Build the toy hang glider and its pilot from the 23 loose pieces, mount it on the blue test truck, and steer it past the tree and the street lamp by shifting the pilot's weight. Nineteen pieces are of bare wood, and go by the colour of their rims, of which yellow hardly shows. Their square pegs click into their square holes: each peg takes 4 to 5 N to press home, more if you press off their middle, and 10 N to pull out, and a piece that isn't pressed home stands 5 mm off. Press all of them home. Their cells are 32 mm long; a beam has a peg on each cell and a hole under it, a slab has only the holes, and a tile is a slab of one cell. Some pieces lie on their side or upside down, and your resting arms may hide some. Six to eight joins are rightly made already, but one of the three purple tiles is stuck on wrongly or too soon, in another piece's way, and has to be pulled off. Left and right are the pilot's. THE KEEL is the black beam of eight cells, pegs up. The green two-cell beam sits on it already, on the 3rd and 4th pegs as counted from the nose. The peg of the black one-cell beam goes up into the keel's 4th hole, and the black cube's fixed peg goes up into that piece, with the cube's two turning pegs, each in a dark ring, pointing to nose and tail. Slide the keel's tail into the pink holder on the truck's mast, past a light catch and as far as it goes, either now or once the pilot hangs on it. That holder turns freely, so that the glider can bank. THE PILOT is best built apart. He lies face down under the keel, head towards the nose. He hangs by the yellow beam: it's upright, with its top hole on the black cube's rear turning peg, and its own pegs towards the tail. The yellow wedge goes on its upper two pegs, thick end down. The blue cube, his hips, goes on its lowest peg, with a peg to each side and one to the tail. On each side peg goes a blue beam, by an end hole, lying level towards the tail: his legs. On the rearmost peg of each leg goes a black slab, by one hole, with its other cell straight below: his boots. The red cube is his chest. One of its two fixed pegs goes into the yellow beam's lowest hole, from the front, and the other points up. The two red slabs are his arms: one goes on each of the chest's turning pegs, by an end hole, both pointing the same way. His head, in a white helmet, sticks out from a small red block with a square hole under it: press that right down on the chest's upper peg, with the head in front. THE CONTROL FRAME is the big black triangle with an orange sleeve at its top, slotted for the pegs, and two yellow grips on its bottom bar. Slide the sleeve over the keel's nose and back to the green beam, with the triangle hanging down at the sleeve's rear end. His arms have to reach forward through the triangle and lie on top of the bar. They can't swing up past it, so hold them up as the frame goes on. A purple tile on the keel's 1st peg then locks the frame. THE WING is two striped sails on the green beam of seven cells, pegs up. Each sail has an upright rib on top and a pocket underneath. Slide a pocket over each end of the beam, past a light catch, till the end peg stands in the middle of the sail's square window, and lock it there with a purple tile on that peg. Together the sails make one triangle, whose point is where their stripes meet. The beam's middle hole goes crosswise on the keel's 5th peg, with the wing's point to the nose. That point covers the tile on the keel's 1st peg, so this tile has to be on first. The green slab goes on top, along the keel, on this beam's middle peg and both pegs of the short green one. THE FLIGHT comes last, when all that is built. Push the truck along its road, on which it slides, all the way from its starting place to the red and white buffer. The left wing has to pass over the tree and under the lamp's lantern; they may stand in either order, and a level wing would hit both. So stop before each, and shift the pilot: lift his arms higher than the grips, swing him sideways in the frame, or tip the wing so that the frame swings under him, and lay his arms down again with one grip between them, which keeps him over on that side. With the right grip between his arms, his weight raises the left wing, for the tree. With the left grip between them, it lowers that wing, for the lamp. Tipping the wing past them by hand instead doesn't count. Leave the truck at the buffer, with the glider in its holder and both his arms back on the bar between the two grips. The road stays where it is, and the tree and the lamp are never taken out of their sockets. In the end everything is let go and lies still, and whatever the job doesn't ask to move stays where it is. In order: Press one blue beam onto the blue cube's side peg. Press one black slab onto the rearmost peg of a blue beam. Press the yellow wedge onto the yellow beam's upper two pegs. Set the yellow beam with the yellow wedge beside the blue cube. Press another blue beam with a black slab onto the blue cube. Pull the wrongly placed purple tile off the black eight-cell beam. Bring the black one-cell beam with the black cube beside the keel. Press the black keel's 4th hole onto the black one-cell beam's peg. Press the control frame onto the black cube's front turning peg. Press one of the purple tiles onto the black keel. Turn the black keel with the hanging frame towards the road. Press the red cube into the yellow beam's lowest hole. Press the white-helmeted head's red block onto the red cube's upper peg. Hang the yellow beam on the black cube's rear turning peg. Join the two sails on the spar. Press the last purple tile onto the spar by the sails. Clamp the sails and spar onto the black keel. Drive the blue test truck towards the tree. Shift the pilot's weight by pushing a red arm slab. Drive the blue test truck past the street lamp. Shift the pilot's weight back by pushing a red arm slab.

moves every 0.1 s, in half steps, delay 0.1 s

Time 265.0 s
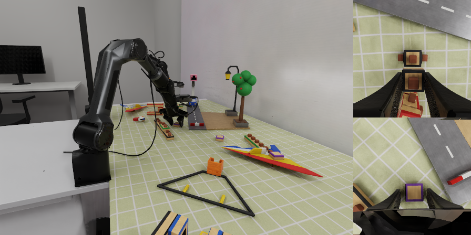C517 R498581483522588543590499456048 L491568539526596508528501404030

L504494500
L504494500
L504494500
L504494500
L504494500
L504494500
L504494500
L504496500
L504496500
L504496500
L502496500
L502496500
L502496500
L502496500
L502496500
L502496500
L502496500
L502496500
L502496502
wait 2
L510498503500502502490
L518498505
L520502507
